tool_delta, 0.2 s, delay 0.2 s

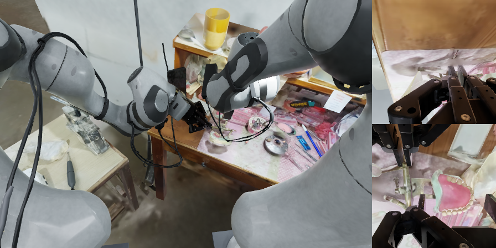R 190 653 578, 3 98 21, 15 -21 97, 80. L 126 699 524, 73 69 -1, 16 -16 98, 8. Camera 736, 5 80 60, 100 -6 0

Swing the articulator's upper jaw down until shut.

R498492529500500500501 L500500500500500500492
